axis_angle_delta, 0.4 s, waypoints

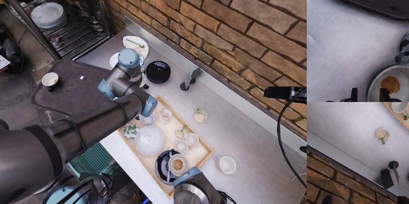R 379 -323 423, 49 -1 -87, 0 100 -1, 87. L 547 141 51, 15 2 -99, 98 12 15, 34. Camera 165 3 766, 39 5 -92, 13 -99 0

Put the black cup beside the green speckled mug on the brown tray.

left position: 0.0 0.0 -0.1; rotation: 0.04 0.29 -0.96 0.4; gripper: 0.0
